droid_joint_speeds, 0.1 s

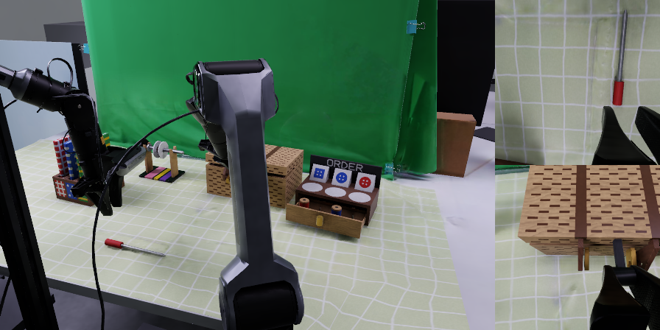R joints 35 111 -81 -33 41 59, 438 -95 117, 57 -4 -82, -7 -100 0, 20. L joints -40 89 -53 -6 51 52, 213 96 91, 6 -16 -98, -100 -4 -5, 27. Camera -370 -413 490, 87 31 -39, 34 -94 0

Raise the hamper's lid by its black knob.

[0.00, -0.07, -0.16, -0.10, 0.11, -0.03, 0.86, 0.02, 0.18, -0.37, 0.44, 0.07, -0.24, 0.72]
